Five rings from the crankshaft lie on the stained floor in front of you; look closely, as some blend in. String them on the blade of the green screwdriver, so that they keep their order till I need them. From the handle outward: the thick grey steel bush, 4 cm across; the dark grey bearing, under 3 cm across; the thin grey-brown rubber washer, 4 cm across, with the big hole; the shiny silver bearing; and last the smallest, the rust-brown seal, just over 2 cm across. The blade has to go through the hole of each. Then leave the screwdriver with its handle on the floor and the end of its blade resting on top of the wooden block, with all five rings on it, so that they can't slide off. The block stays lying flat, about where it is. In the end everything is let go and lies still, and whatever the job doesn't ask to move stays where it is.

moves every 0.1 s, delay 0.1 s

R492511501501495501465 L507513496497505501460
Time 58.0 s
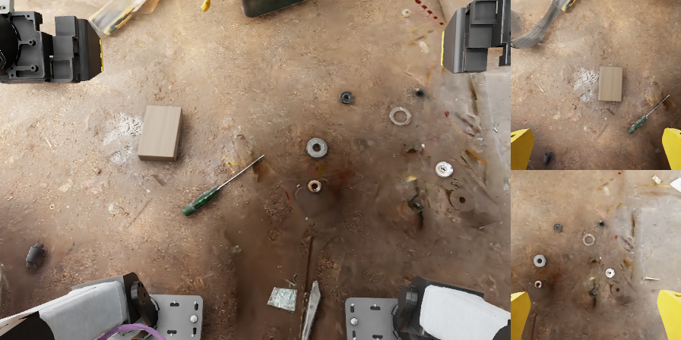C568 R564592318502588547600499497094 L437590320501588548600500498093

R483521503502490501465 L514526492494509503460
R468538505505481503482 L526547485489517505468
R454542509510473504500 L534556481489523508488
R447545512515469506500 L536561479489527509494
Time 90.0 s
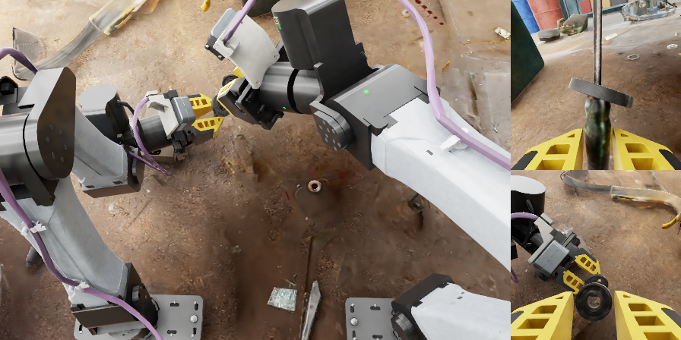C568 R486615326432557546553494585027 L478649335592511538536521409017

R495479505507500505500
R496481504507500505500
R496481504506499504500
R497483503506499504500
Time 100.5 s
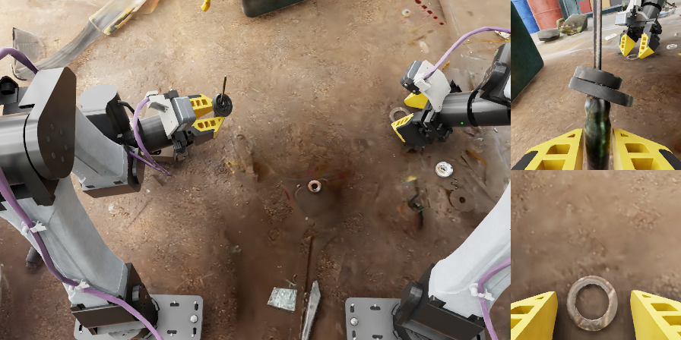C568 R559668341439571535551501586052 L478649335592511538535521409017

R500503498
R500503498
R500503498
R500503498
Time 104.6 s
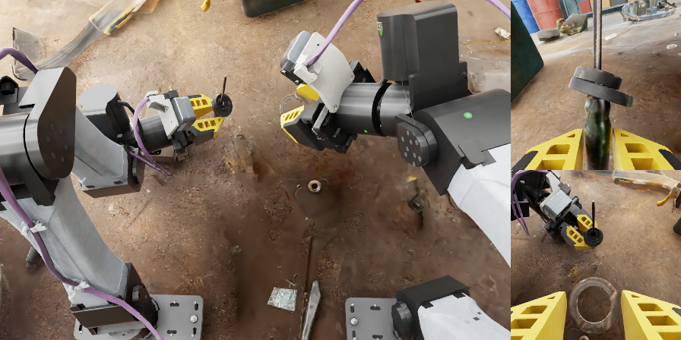C568 R505612316431559542548494587038 L478649335592511538535521409017

R453448525509506509500
R460473532507506508500
R466488532507504507500
R475490526509503508500
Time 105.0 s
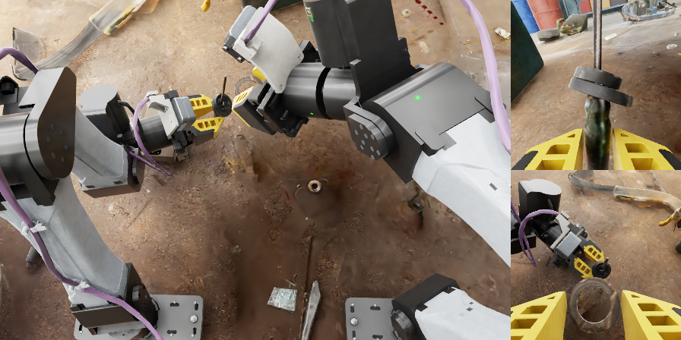C568 R491608320433559544551494586038 L478649335592511538535521409017

R478489521510501509500
R481489515509500509500
R483488513508499509500
R485482510508499509500
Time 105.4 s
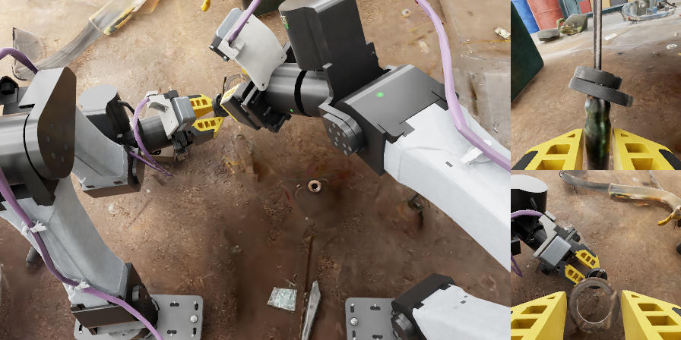C568 R488613324434558547553493584038 L478649335592511538535521409017

R487478508508499508500
R488476507508498508500
R489476506508498507500
R489477505507498507500
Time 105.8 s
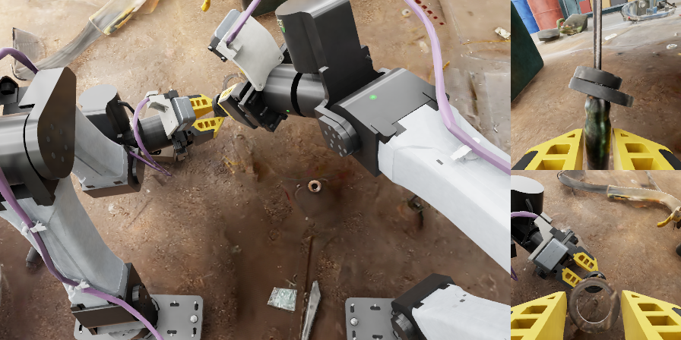C568 R487614325434557548554492584038 L478649335592511538535521409017

R489478505507498507500
R490480504506498506500
R492482503505498505500
R495487502503499504500
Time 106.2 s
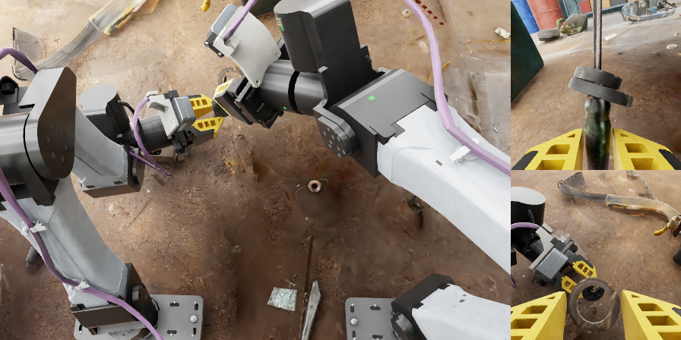C568 R486611326432553550554491584038 L478649335592511538535521409017

R496489501502499503500
R497491500501499502500
R498493499
R498494499
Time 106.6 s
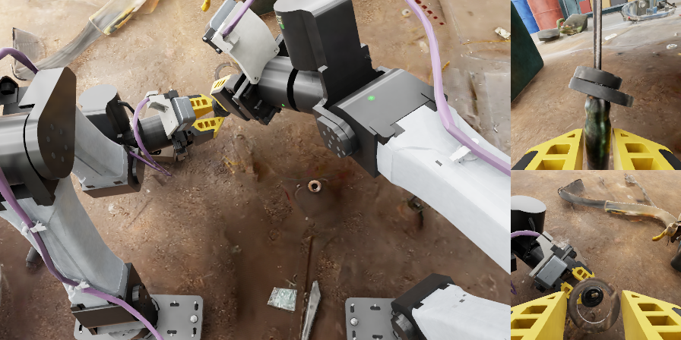C568 R485610327431551551554490584038 L478649335592511538535521409017

R499497499
hold
hold
hold
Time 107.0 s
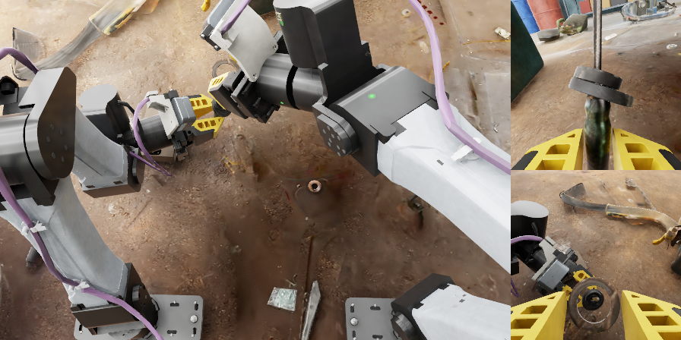C568 R484608327430550551554490584038 L478649335592511538535521409017

R500506501498500499500
R499511502497500498500
R498522504495500496500
R497532506492500495500
R495540508493500496500
R493542509496500497500
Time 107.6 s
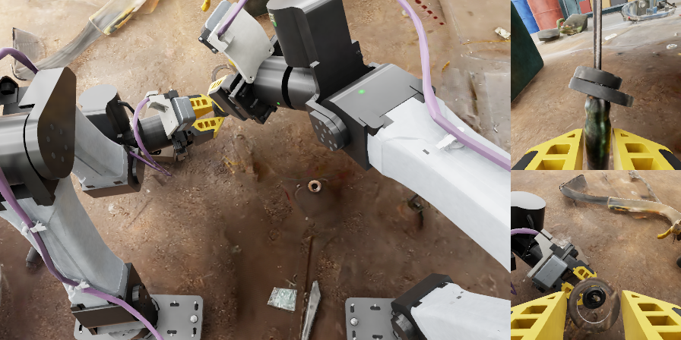C568 R483614328431554548553493584038 L478649335592511538535521409017

R493540509
R494542507
R496539505
R497533504
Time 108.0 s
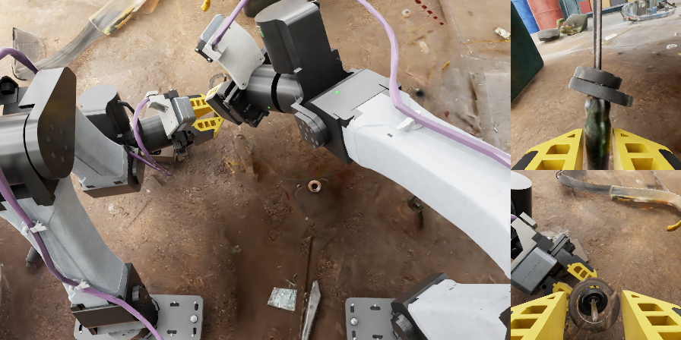C568 R481623331431556547553494585038 L478649335592511538535521409017

R499525503
R501521501
R503519499
R504519497498501498500
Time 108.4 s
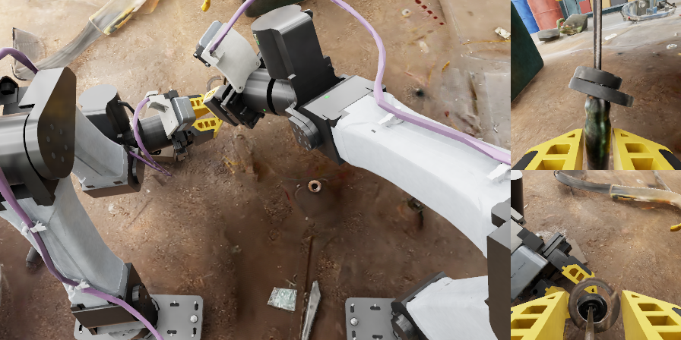C568 R479626333431554547552493585038 L478649335592511538535521409017

R504519496497501498500
R505519496497501497500
R504517497497501497500
R503511499
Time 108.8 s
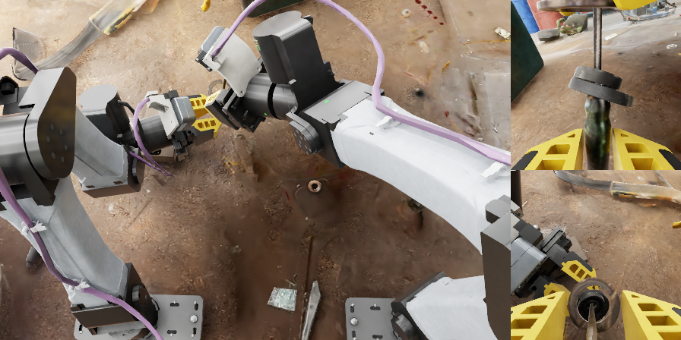C568 R479628333431555547553494585038 L478649335592511538535521409017

R502505500
R502502500
hold
hold
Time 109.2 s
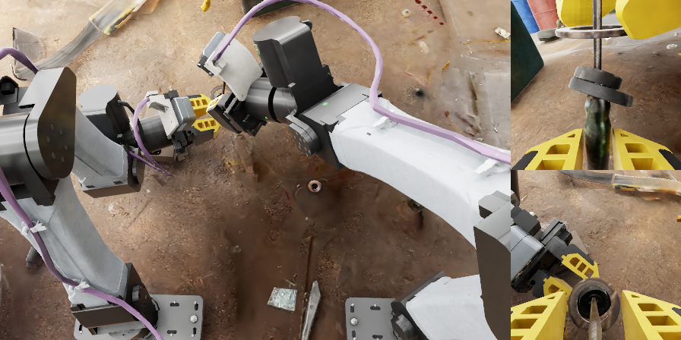C568 R480631332432557546552495585038 L478649335592511538535521409017

hold
hold
hold
R500499500500500500514
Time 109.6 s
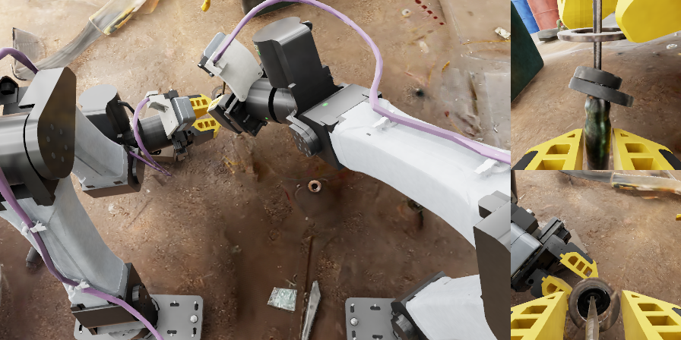C568 R480631332432557546553494585038 L478649335592511538535521409017

R500499500500500500512
R500499500500500500507
hold
hold
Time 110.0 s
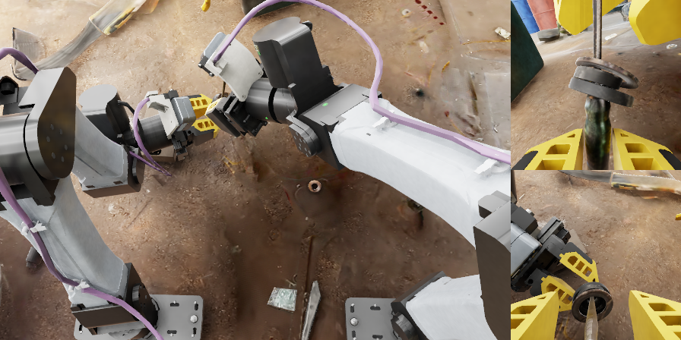C568 R480631332432557547553494585049 L478649335592511538535521409017

hold
R512499492
R525499485
R549502476
R566499473501499501500
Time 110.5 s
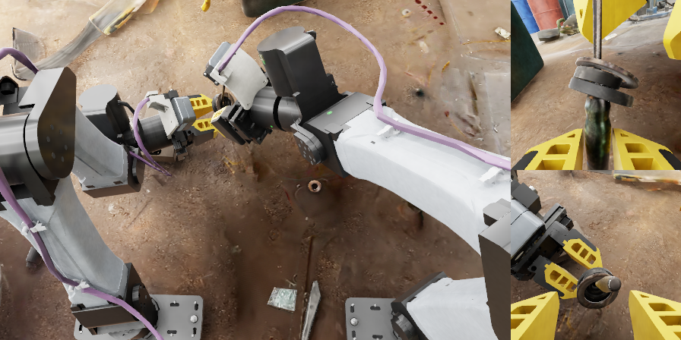C568 R484634329433559546554495584049 L478649335592511538535521409017

R577505478500498499500
R576515480497495498500
R573525480495492496500
R572531475493490496500
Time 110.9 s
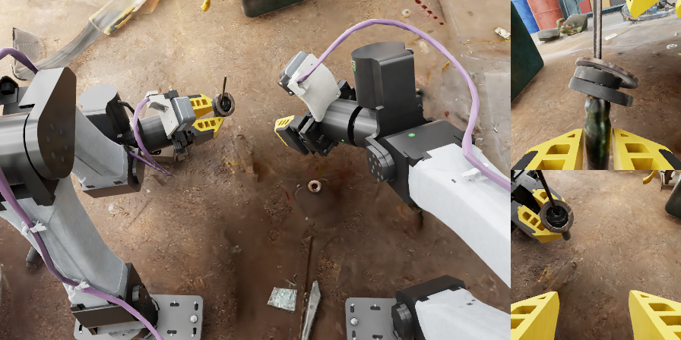C568 R510635326438559552560493580049 L478649335592511538535521409017

R569530472493489497500
R566530471493488499500
R563531470492487500500
R562525474494487501500
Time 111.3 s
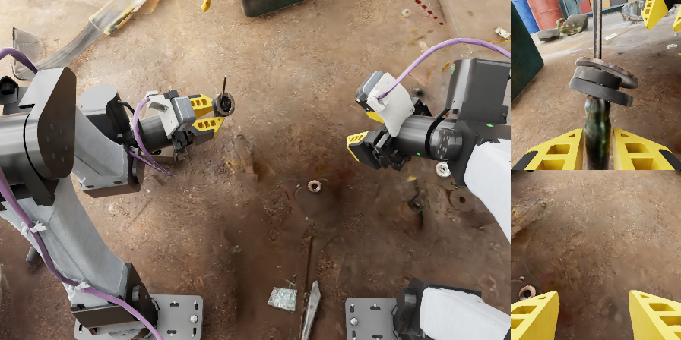C568 R538647322443567547561496579049 L478649335592511538535521409017

R557515480498487502500
R551511482500488502500
R541508481499489503500
R535507482499491504500
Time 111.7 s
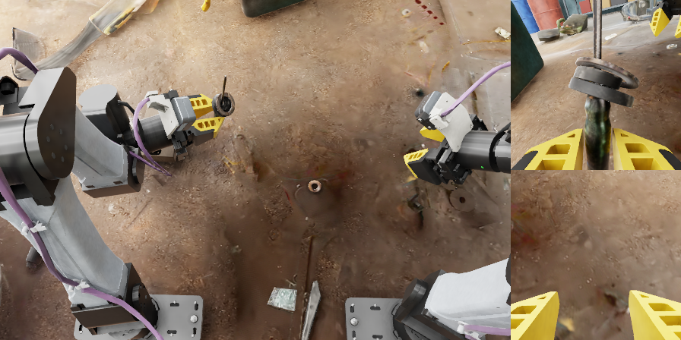C568 R561656319445572542557497582049 L478649335592511538535521409017

R528504483498493505500
R523504484497494505500
R514502485496495505500
R508500486495496506500
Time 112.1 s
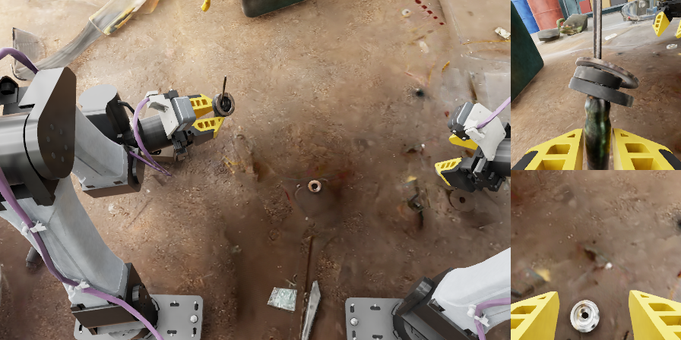C568 R574660317445573540553494584049 L478649335592511538535521409017

R501497487495498506500
R497495488495499507500
R494494489496500508500
R493493490496500508500
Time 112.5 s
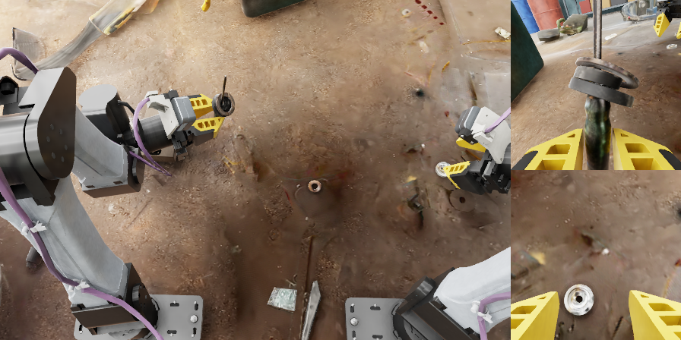C568 R576661316445574538551494586049 L478649335592511538535521409017

R494493490496500508500
R494493490495501508500
R493494491495501508500
R491495492496501508500
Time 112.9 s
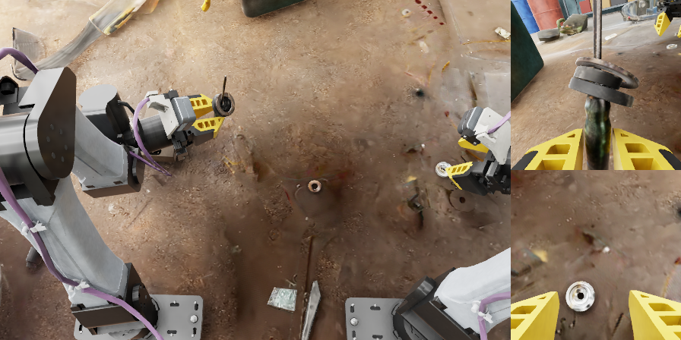C568 R577660316444574538551495586049 L478649335592511538535521409017

R491496493497500507500
R493496496498500505500
R495497498499500503500
R498498501
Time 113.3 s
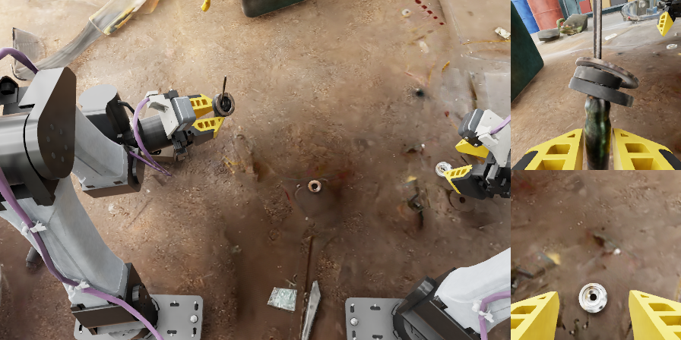C568 R575660314441572535551500586049 L478649335592511538535521409017

R499499501
hold
hold
hold
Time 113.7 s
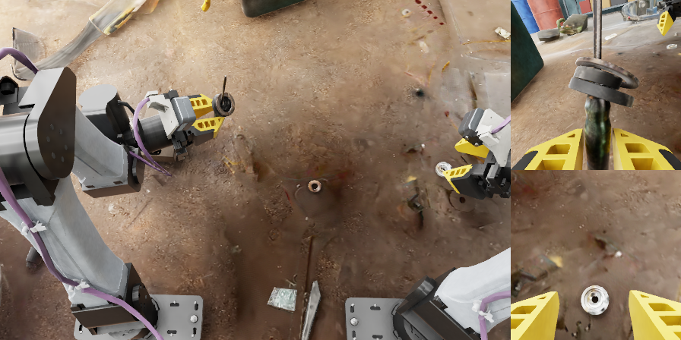C568 R575659314440572535551501586049 L478649335592511538535521409017

R500506501
R500513500
R500518500
R501522500
R500521500
R499520498
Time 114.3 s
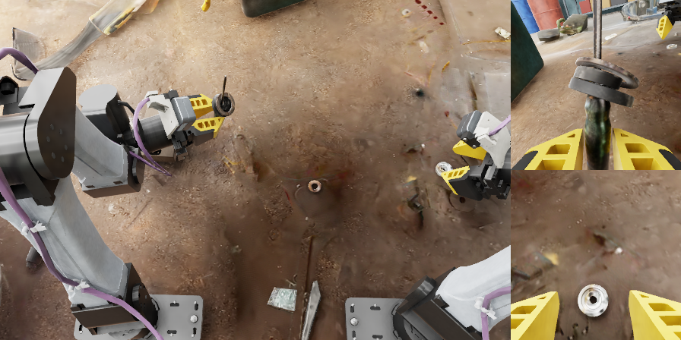C568 R575663314439571535551502586049 L478649335592511538535521409017

R499517498
R499514498
R499511498
R498509498
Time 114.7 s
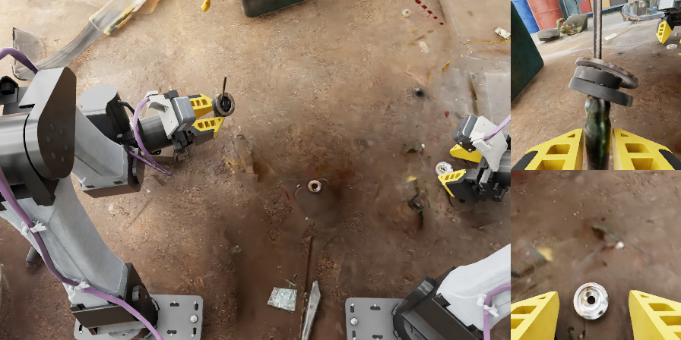C568 R575666314439572535551501586049 L478649335592511538535521409017

R498508497
R497508497
R497507496
R497507496
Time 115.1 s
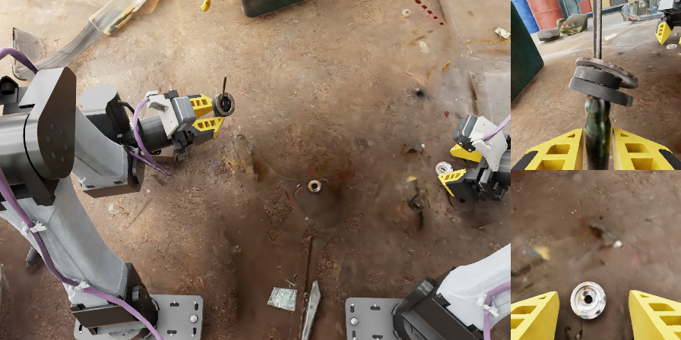C568 R576667314440572535551501586049 L478649335592511538535521409017

R498506497
R499504499
hold
hold
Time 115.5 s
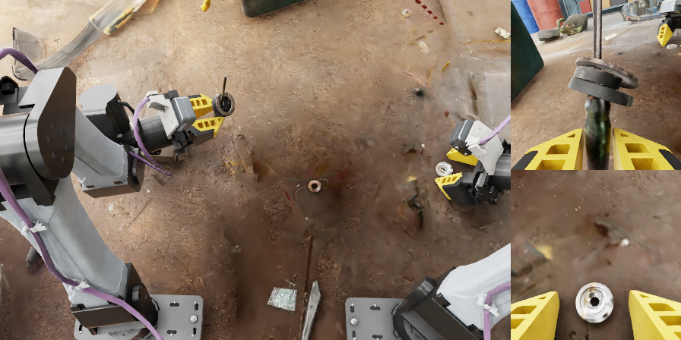C568 R575668314440572535551501586049 L478649335592511538535521409017

hold
hold
hold
R500500499500500501473
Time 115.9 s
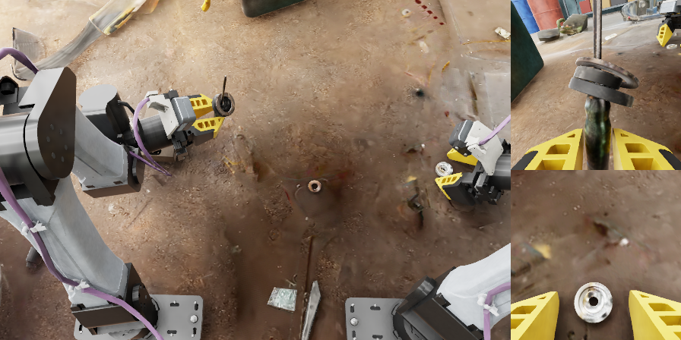C568 R575668314440572535551500586049 L478649335592511538535521409017

R500500499500500500473
R500499499500500500485
R500499499500500501495
R500499500500500501495
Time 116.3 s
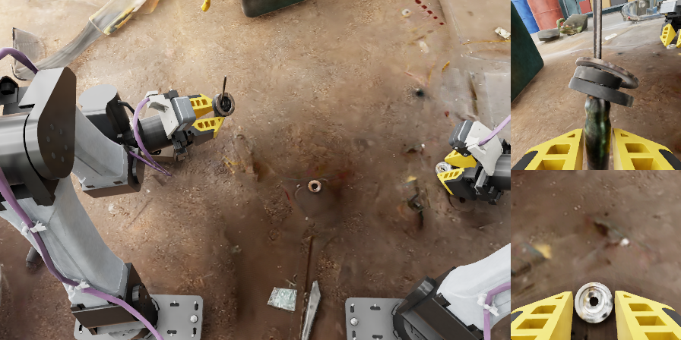C568 R575668314440572535551500586028 L478649335592511538535521409017

R500499500500500500495
R498486500499501501505
R497473500
R481453500501501502500
R468435503503501502500
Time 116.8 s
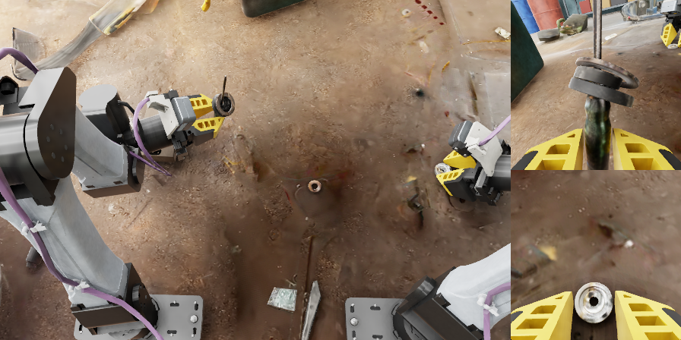C568 R574667313439571534551502586028 L478649335592511538535521409017

R452428505505501503500
R435432503504501507500
R429440499502502510500
R430444499501504510500
